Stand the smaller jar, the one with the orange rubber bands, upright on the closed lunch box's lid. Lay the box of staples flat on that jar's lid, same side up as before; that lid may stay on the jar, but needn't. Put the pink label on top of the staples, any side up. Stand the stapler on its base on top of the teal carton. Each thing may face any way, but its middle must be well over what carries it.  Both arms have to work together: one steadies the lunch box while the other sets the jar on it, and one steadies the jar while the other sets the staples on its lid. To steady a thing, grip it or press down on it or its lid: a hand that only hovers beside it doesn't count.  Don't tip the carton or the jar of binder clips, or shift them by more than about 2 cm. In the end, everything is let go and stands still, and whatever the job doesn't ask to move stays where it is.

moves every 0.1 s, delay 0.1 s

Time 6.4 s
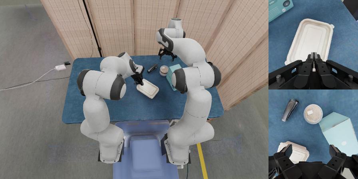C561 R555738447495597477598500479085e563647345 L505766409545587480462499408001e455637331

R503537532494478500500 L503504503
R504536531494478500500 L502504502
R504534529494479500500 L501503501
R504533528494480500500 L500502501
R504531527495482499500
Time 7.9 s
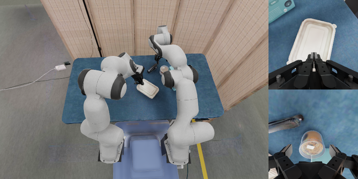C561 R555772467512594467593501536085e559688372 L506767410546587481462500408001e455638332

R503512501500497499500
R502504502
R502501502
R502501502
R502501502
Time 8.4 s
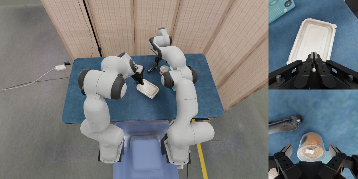C561 R556776467513593466593501537085e559690372 L506767410546587481462500408001e455638332

R501501502
R501502501
hold
hold
hold
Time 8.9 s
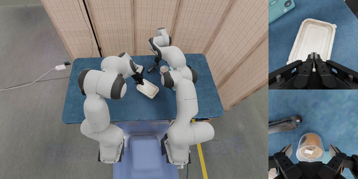C561 R556776467514593467592500538085e559690372 L506767410546587481462500408001e455638332

hold
hold
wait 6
R500506496 L500504500
R501512493 L500508500
R503520487 L500512501
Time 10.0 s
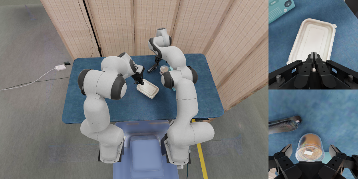C561 R556777467514593467592500539085e559690372 L506767410546587481462500408001e455638333

R505524482 L500516502
R506524478 L500517503
R507521476 L500517503
R507516477 L500515504
R506511477 L501513504
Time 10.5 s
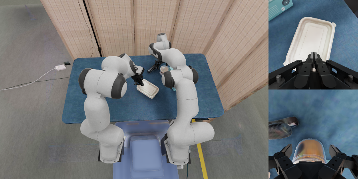C561 R558788464514594467592500539085e560689372 L506770409546586480461499408001e455638334

R505503482 L501511504
R503497486 L500511504
R502493490 L500510503
R501492492 L499511502
R501493493 L499511502
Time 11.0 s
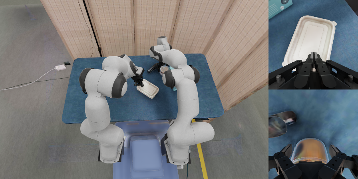C561 R559792460514593467592501539085e560686371 L506772408546586480461499408001e456639335

R502495494 L499511501
R501497495500501499460 L499511501
R501500497500501500460 L499511501
R500502499500501500460 L498511501
R500503500500501500460 L498511501
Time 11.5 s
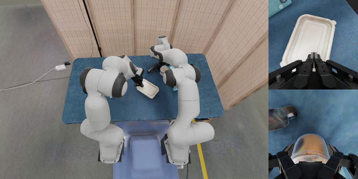C561 R559790459514593467592500539076e561682370 L505773408546586480461499408001e456639335

R500491504500501500460 L499510502
R499479507500500500460 L499509502
R499465511 L500508503
R499451515 L500507503
R500448515 L500507503
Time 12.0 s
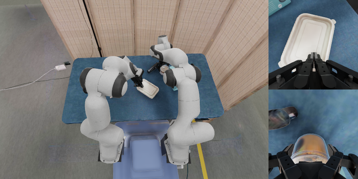C561 R559786460514594468592500538076e561681370 L505774407546586480461499408001e456639336

R500452515 L500507503
R501467511 L500507503
R500482507 L499507502
R500492504 L499507502
R500496503 L499506501
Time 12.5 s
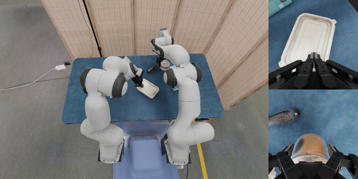C561 R559774463513594469593499537076e561679369 L505774408547586481461500408001e456639336

R500497503 L499506501
R500497503 L499506501
R500496505 L499506501
R500496508 L499506501
R500494509 L499506501
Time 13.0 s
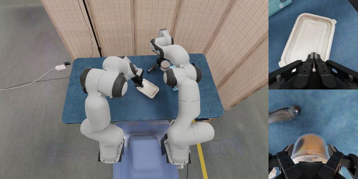C561 R559774462514593466593500538076e561680369 L505774408547586481461500408001e456639336

R500494508 L499506501
R500495506 L499506501
R500497503 L499506501
L499506501
L499506501
